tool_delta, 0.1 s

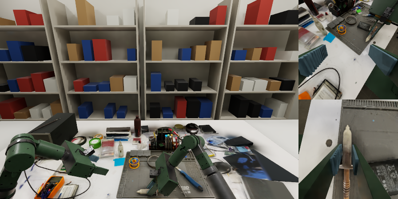R 4 571 463, -53 85 -2, -4 0 100, 20. L -205 441 469, 53 71 46, 65 0 -76, 86. Base. Camera 594, 0 32 95, 100 0 0

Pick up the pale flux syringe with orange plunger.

R500501500500500500480 L500500500500500500500
